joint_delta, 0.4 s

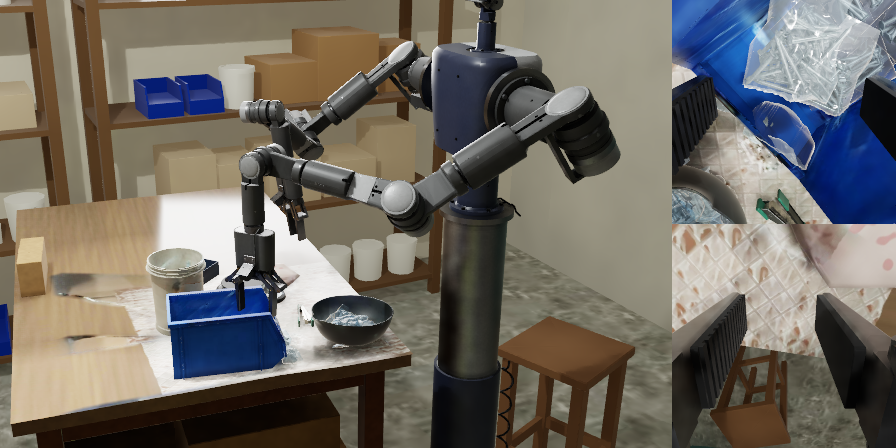R joints -42 74 53 -95 52 128 39, 403 -229 154, -15 -1 -99, 18 -98 -2, 38. L joints -146 -103 145 -50 -36 96 -94, 604 123 117, 0 1 -100, 70 -71 0, 73. Camera 973 1687 908, -31 -89 -34, -94 33 0

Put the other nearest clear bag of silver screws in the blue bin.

R500500500500500500500502 L486509515488477506490502
